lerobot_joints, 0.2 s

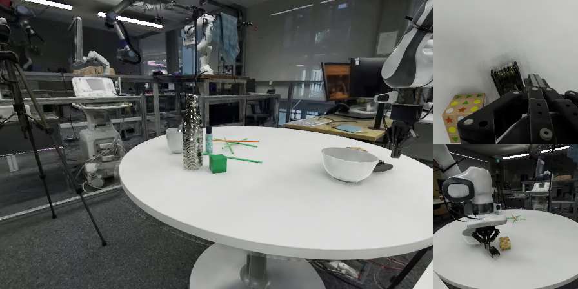R joints -7 7 -26 -151 10 157 -91, 349 -242 67, 0 0 -100, -75 66 0, 1. Camera 106 644 285, 80 -54 -27, -55 -83 1
{"j1.pos": -7.2, "j2.pos": 7.4, "j3.pos": -25.6, "j4.pos": -151.3, "j5.pos": 10.3, "j6.pos": 157.3, "j7.pos": -90.9, "grip.pos": 1}

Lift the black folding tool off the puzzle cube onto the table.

{"j1.pos": -7.6, "j2.pos": 8.1, "j3.pos": -25.0, "j4.pos": -149.4, "j5.pos": 10.3, "j6.pos": 155.5, "j7.pos": -96.0, "grip.pos": 46}
